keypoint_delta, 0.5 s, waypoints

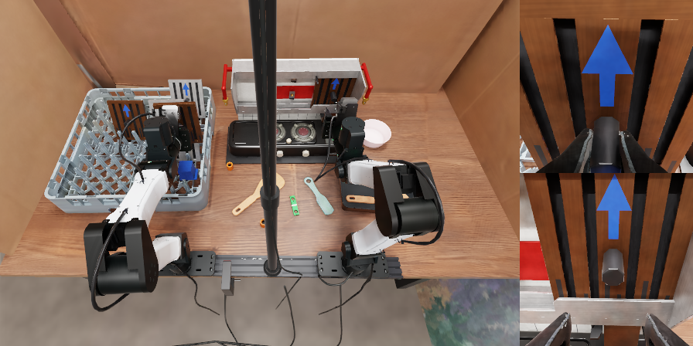R 232 660 627, -2 13 99, 100 0 2, 42. L -255 664 563, -4 42 91, 100 0 4, 16. Camera 880, 0 86 52, 100 1 0

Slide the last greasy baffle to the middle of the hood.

R499491538500492502509492499 L438467508503491502536491507
